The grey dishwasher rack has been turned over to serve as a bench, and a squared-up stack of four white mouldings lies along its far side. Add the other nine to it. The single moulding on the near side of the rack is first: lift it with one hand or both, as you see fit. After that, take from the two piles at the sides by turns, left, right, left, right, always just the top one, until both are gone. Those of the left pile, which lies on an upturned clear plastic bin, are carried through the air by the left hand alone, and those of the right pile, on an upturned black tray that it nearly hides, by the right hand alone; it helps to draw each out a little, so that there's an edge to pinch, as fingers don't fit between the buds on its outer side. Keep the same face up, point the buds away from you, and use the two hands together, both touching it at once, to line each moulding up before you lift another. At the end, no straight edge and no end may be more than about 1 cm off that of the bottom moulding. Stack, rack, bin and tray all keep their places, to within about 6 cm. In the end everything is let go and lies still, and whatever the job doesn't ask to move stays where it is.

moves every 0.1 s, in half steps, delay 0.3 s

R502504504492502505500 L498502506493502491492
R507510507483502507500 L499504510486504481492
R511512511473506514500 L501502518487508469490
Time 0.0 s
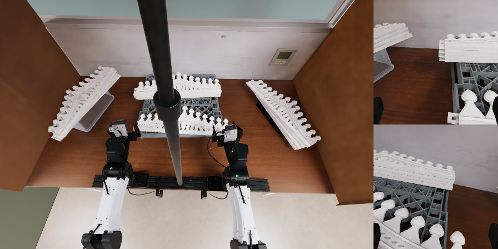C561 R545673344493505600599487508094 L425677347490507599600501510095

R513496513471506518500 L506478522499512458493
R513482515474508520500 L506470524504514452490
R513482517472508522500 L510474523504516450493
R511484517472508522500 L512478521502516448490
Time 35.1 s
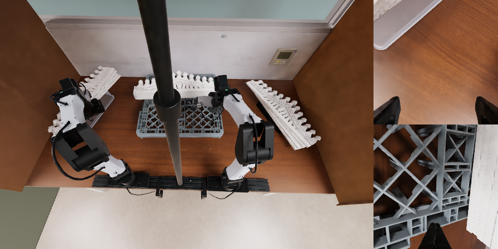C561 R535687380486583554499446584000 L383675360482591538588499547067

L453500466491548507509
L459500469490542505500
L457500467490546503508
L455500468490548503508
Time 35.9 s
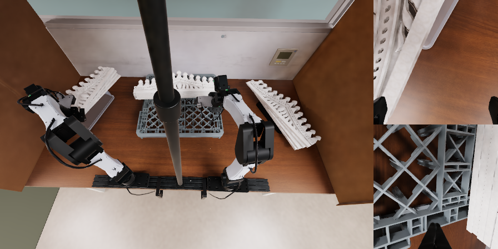C561 R535687380486583554499446584000 L359672348482593531598515513088

L464514471496536498500
L467522471498530496500
L465526469500526494500
L480522478502520494500
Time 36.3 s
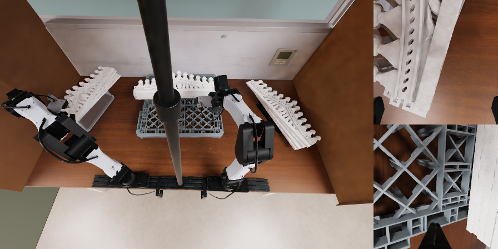C561 R535687380486583554499446584000 L351671343482594530598519498093

L489522487503518494500
L493520491503516494500
L491522493503512492500
L494522495505510494500
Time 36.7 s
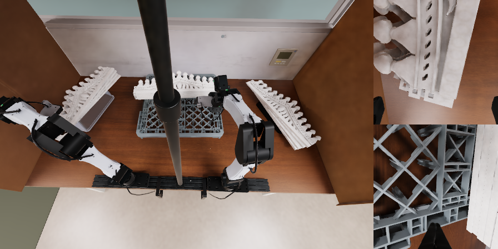C561 R535687380486583554499446584000 L343674338483595528597520489093

L496518496505510494500
L502516498505508494500
L506522502505508492500
L508524505505506492500
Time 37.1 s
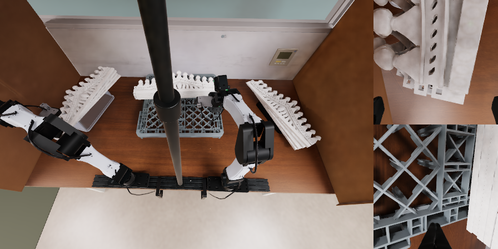C561 R535687380486583554499446584000 L340677335484595528597520486093

L512528505505504492500
L516528503505504490500
L522528500505504486500
L526528500503504486500
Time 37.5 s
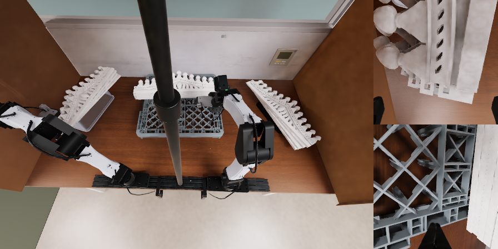C561 R535687380486583554499446584000 L338677335483594528596522484093

L524528500503504486500
L526528500503504486500
L526528500503504486500
L520522500503502488500
L512512501503502492500
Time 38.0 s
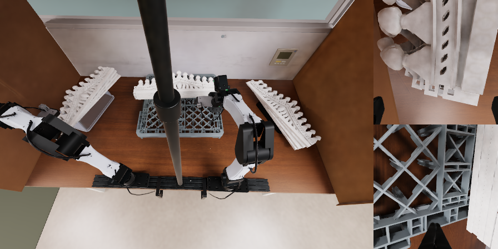C561 R535687380486583554499446584000 L338678335482594529596523484093

L508506499
L506504500
L506502498
hold
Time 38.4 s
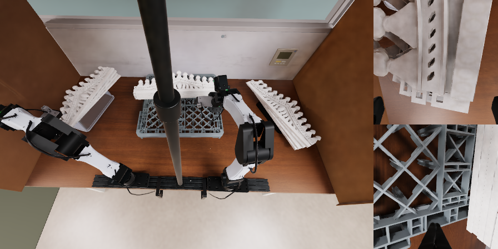C561 R535687380486583554499446584000 L339680336487594531597519483093

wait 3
L500504496
L501508492
L503514494
L498512498
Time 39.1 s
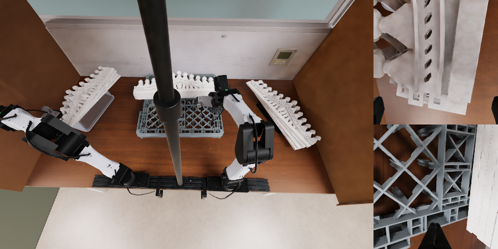C561 R535687380486583554499446584000 L340681335488594531597518483093

L494508502500500506500
L492502503500500506500
L494504500500500506500
L492504503501500508500
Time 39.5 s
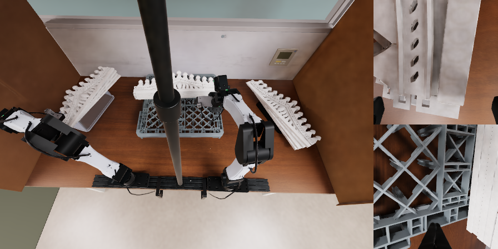C561 R535687380486583554499446584000 L341685334491595530597515483093

L494506502500500506500
L492498503500500506500
L492492503500500506500
L490492503500500506500
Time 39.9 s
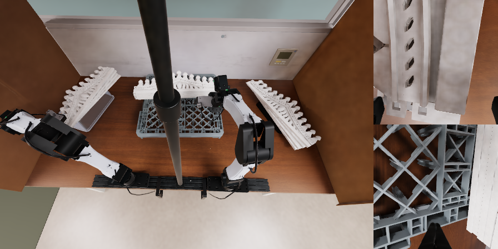C561 R535687380486583554499446584000 L342687334491595530597515483093

L490492503501500508500
L490492503501500508500
L492492503500500506500
L494490500
L494490500
L496492500
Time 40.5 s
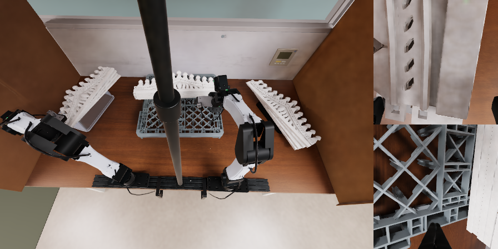C561 R535687379486583554499446584000 L341688334490595530597516483093

L496492500
L496492500
L498492500
L498492502
L498492502
L498492502
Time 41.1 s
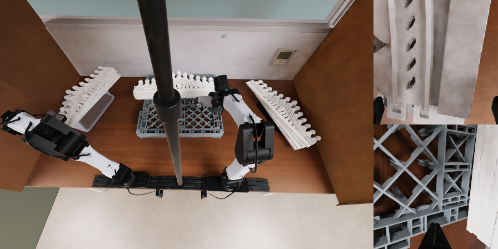C561 R535687379486583554499446584000 L341688334490595530597516483093

L498492500
L498494500
L498496502
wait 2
L498498500502500502460
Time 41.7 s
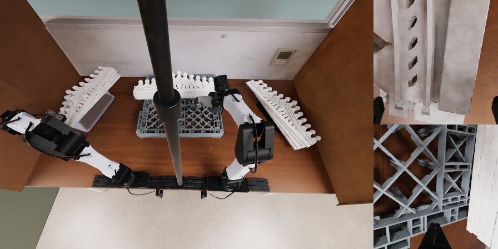C561 R535687379486583554499446584000 L341687334489595530597517483093

L498498500502500502460
L500500500500500500467
L506502500500500498480
L504502500500500498481
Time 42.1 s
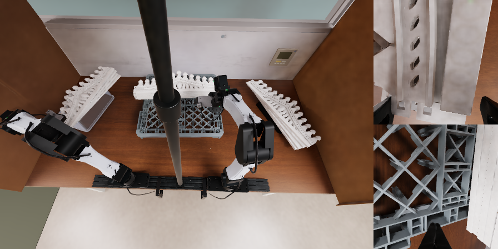C561 R535687379486583554499446584000 L340687334487594530597519483060

L504502500500500498481
L504488500502500502490
L504474500504500506490
L506464500505500508490
L508460501507500509490
L530468500506496505490
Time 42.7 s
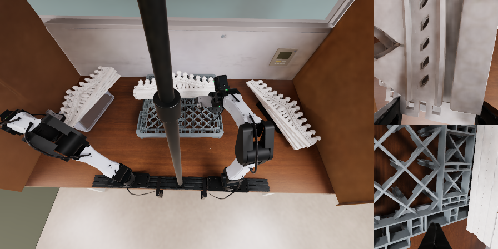C561 R535687379486583554499446584000 L340686334487594530597519483060

L554478496506492502490
L558484493506490500490
L550488500506490498490
L529502508506492498490
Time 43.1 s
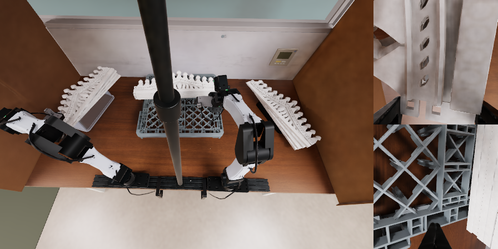C561 R535687379486583554499446584000 L342681332482594530596524484060

L517514511506494496490
L509528511506496496490
L507534511506498498490
L507528509504498498519
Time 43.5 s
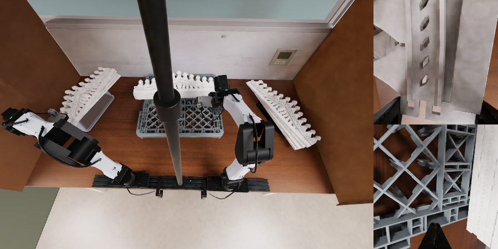C561 R535687379486583554499446584000 L349679330480594529596525488060

L508518505504498496519
L506508505502498498514
L506510505
L506512505
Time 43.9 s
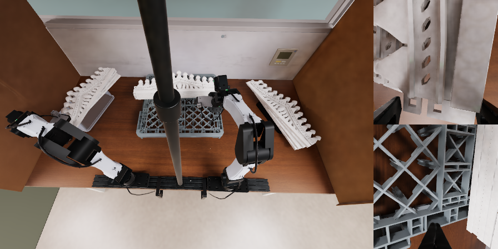C561 R535687379486583554499446584000 L349682331480593531596525489070

L506514505
L514496503
L520476500
L524470504497504512500
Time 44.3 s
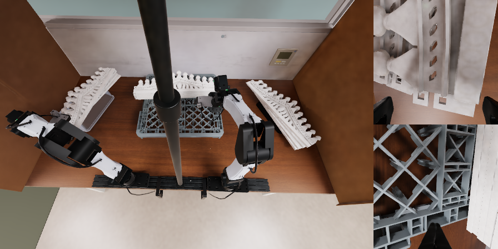C561 R535687379486583554499446584000 L349682331479593531596525489077

L519468512494508531500
L519478512491512541500
L520492504485510541500
L518500499481508542500
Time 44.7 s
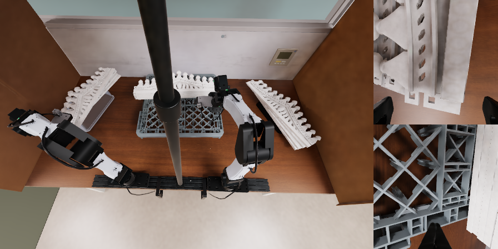C561 R535687379486583554499446584000 L353680332477592532595528487077

L516500499481508544500
L514498497484504545495
L514500495484504547495
L516500495486502547494
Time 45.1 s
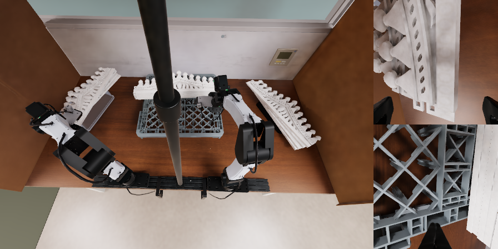C561 R535687379486583554499446584000 L358676337459584534585549480077

L514500495486500547500
L514502495490498547493
L514504495494494549495
L516506495496492546493
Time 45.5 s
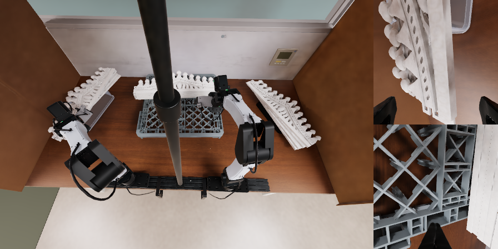C561 R535687379486583554499446584000 L363675341441571537568569475071

L518508495496490546495
L517508493502486544490
L517512493505482542492
L517514493509480539489
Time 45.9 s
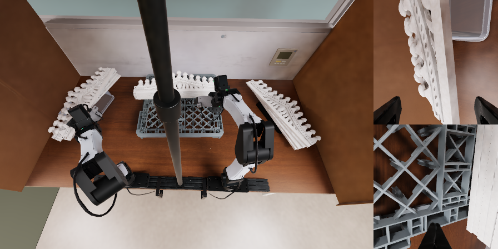C561 R535687379486583554499446584000 L369675345426551543547586478062

L517520491507478534492
L508530481496480522500
L492534479489480513500
L480530482489484509500
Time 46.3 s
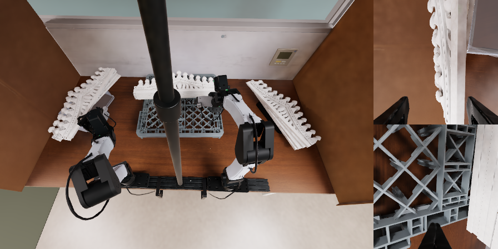C561 R535687379486583554499446584000 L375674349416524548525597494049

L481528490491488507500
L481530490488490505500
L481528490486492503500
L477528488486492501500
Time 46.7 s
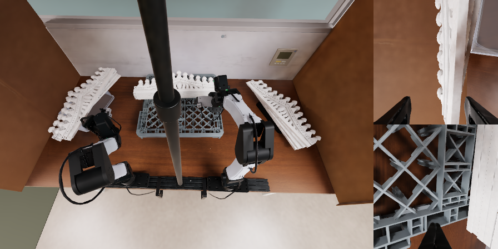C561 R535687379486583554499446584000 L375676349412516544517599499047

L477526488488492501500
L483522491490494499500
L489520493490496499500
L491516493492496499500
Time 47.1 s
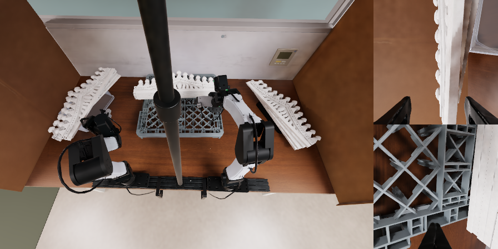C561 R535687379486583554499446584000 L373678349411515542515599498047

L491516493492496499500
L491516493492496499500
L491516493492496499500
L494512495492496501500
L496506496
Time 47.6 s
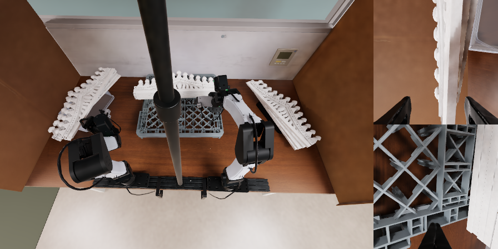C561 R535687379486583554499446584000 L372679349410515541515599498047

L498502498
hold
hold
L498496498
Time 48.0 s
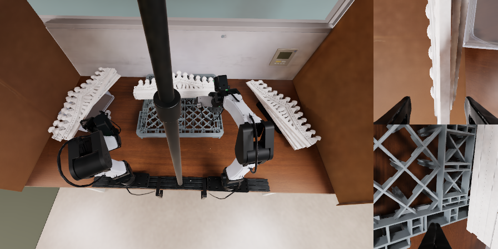C561 R535687379486583554499446584000 L372681348410517540516599494047

hold
hold
L486504495503500508500
L471512492505500514500
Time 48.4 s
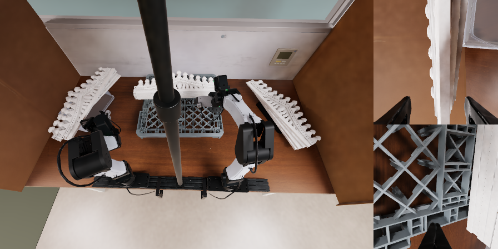C561 R535687379486583554499446584000 L372681348410517540516599494047

L463532491495502514500
L462542497487506513500
L463532509487510509500
L463524517488512505500
L474508524494512504500
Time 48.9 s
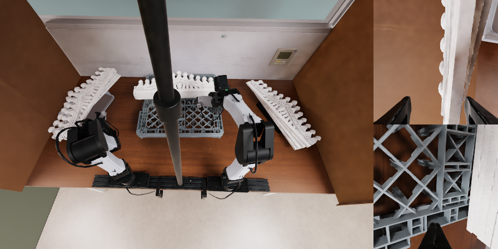C561 R535687379486583554499446584000 L366680346407505536506600503047

L480494530500512504500
L490492527500512504500
L496492522502510502500
L498494520502508502462
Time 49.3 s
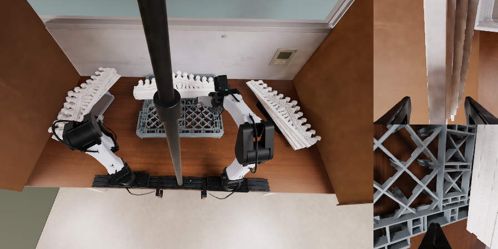C561 R535687379486583554499446584000 L360685345407505536504600497047

L497494518502508502462
L497494518502506502483
L499496516502506500500
L501496516502506500500
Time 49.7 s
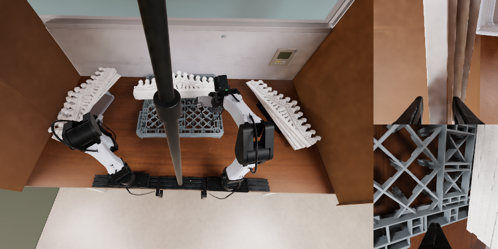C561 R535687379486583554499446584000 L359685346407504537503600497020

L501496514
L501476512506506502490
L503456510510504505490
L509426507519506507490
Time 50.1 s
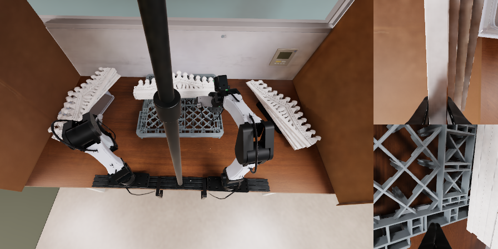C561 R535687379486583554499446584000 L358685347407503538503600497013

L513400507527506510490
L527378510539512509490
L539364513549516508490
L556386518547522506490
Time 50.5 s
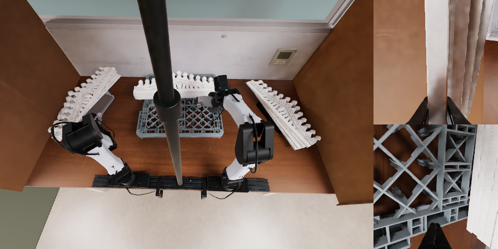C561 R535687379486583554499446584000 L359681348408504539503600497013

L566418521542528503490
L578456524530532500490
L586482521520534494490
L590490521516536495490
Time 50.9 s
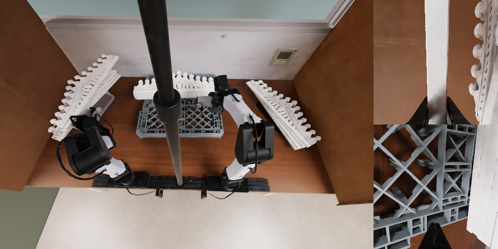C561 R535687379486583554499446584000 L365667350412496548499600507013

L590482521518536495490
L580478518520532494490
L580480520519530492490
L580484522519530492490
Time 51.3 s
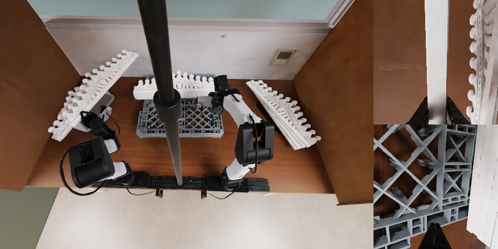C561 R535687379486583554499446584000 L379666356426495567502600509013

L578486520517530491490
L576486520515530491490
L576482524515530491490
L574484524515530491490
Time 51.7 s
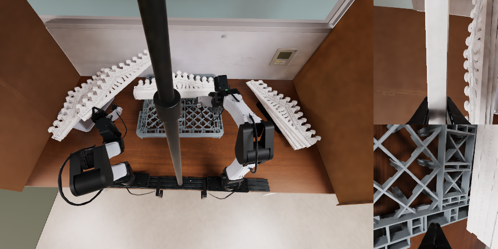C561 R535687379486583554499446584000 L391665361438495578503600509013

L575488528511530491490
L575490534507530493490
L571488536507528493490
L572480542508530495490
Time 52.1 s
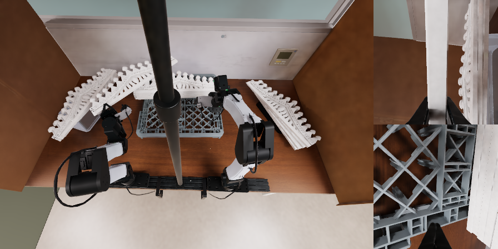C561 R535687379486583554499446584000 L403665366453495588505600509013

L570468548512530497490
L573464552512530497490
L575466554512530497490
L575468554510530497490
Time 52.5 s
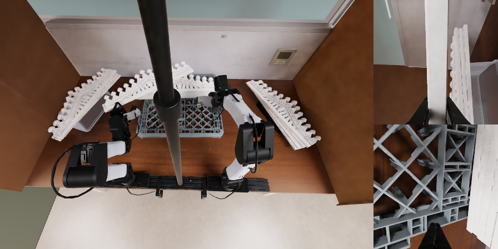C561 R535687379486583554499446584000 L415669372469500595505600502013

L573468554510530497490
L573466554510530497490
L575468556510530497490
L575468554510530497490
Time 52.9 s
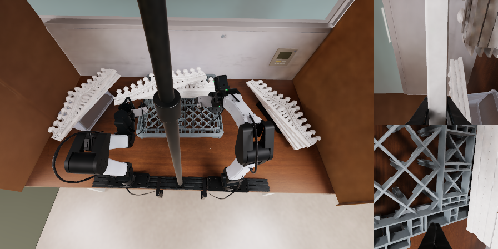C561 R535687379486583554499446584000 L426670381486502599502600498013

L551470536510520495490
L545472530509518493490
L540474529509516493490
L541476531507516493490
